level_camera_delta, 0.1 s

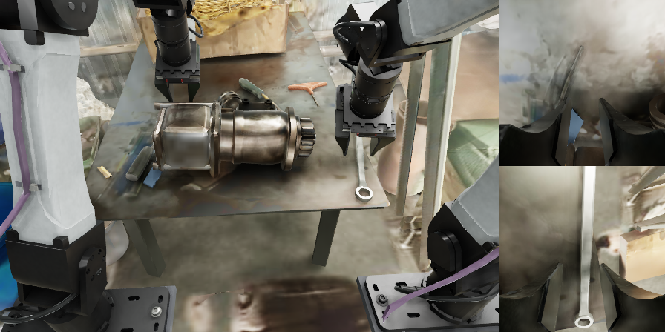R 193 402 471, 12 91 40, 99 -5 -16, 43. L -152 372 602, -9 92 37, 99 6 8, 32. Camera 428, -2 69 73, 100 2 0

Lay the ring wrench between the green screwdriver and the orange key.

R500500500500500500501 L483479480501521495499
